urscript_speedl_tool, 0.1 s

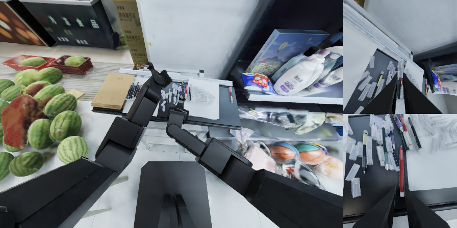R 51 527 300, 15 78 61, 97 1 -24, 20. L -16 418 461, 37 50 78, 72 -69 10, 11. Base. Camera 531, 1 88 48, 100 -1 0

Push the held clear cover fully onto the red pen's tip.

speedl(in_tool([0.000, 0.000, 0.000, -0.04, -0.01, 0.06]), a=5) # right
rq_move(213) # right
speedl(in_tool([0.000, 0.000, 0.000, 0.00, 0.00, 0.00]), a=5) # left
rq_move(238) # left
set_base([0.000, 0.000, 0.00])
